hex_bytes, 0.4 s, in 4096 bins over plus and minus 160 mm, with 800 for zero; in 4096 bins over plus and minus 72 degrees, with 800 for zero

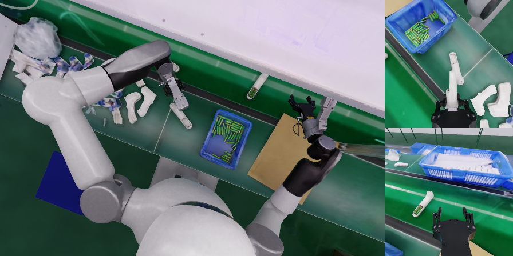R 480 866 155, 5 57 82, 100 3 -9, 69. L -76 902 192, 12 97 -23, -89 0 -46, 35. Camera 1005, 0 100 3, 100 0 0

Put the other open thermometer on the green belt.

8008008008008008000006C33A47F289D8005B2FFF
